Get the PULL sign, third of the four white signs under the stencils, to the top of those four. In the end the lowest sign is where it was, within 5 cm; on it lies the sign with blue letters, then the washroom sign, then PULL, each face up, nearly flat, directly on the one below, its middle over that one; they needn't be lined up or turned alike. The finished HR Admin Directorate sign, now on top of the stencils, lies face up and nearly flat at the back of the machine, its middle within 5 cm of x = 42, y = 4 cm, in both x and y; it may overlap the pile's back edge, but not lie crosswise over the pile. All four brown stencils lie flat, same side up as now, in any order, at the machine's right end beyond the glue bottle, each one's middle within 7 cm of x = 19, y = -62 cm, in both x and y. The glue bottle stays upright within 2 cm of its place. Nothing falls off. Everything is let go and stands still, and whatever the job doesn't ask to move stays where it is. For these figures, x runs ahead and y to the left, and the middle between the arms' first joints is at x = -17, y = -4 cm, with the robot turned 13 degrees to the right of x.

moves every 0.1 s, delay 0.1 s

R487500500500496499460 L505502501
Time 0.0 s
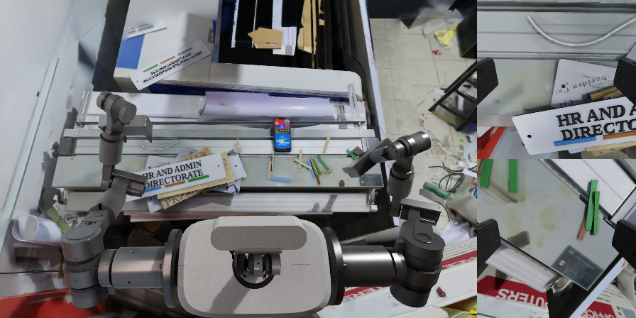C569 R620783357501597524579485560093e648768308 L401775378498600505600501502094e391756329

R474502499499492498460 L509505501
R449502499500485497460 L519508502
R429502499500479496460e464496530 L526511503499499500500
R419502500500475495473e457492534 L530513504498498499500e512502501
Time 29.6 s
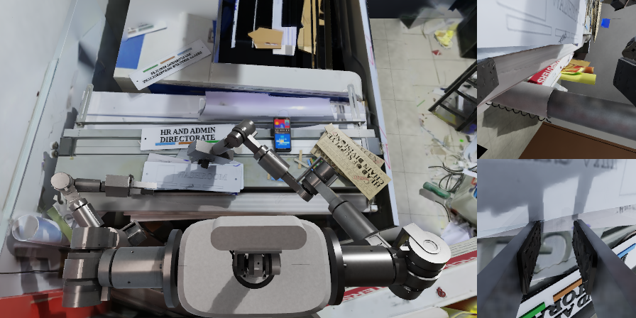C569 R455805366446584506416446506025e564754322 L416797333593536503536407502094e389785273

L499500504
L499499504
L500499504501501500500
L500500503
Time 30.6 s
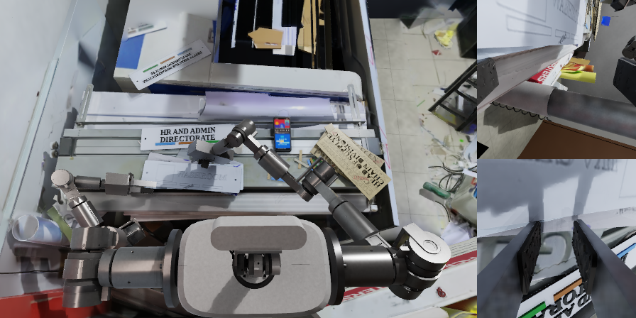C569 R455805366446584506416446506025e564754322 L416797334593536501536407502094e387784276

R501501497 L495499508501503500500
R501501498 L495500508501504500500
R500501498 L496500507501503501500
R500500497 L496499507500503501500
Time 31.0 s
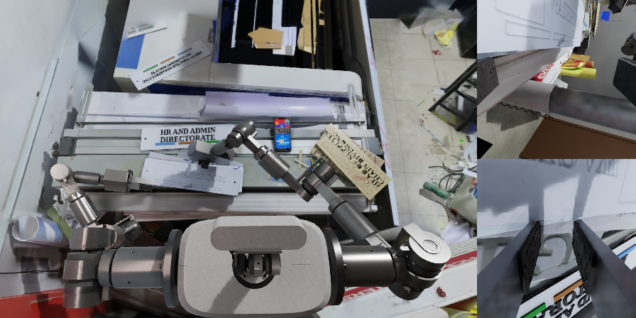C569 R456805366446584506416446506025e564754322 L414796337593536497536407499094e384782280

R500500497 L496500508500504500500
R501501498 L496500508501503500500
R501501498 L496499508501503501500
R500501498 L496500508500504501500
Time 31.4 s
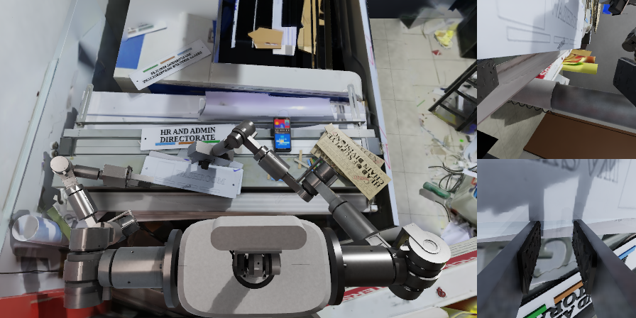C569 R455805365446584506416446506025e564754321 L413796340593537492537407497094e381780284

R500500498 L496500508500503500500e488493509
R500500498 L497499508501503500500e488493508
R500501498 L498500504
L499500502
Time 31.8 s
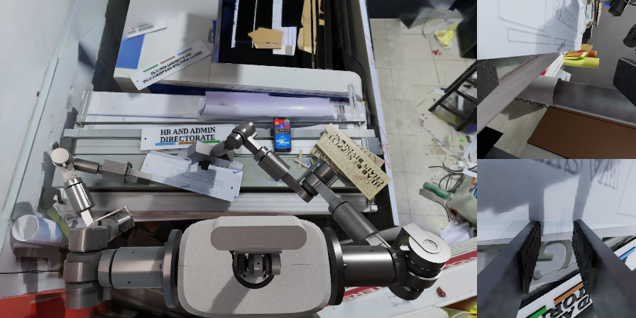C569 R456805364446584506416446506025e564755322 L411796342592537488537407495094e377778287

Re503499503
Re503498504
hold
hold
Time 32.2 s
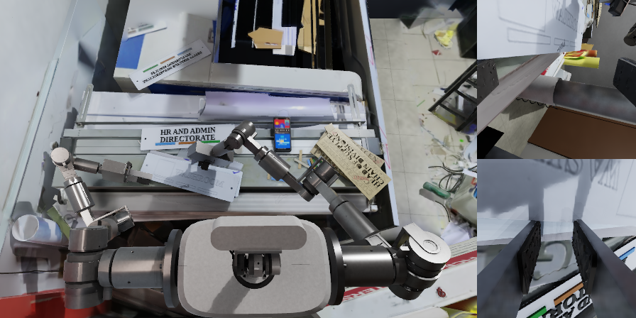C569 R455805364446584506416446506025e565754322 L411796342592537488537407495094e377778287

hold
R501497500 L499499498
R501493500 L499498496
R505487498499501502500 L499492493498500504500
R509483496500503504500 L499485491497501507500
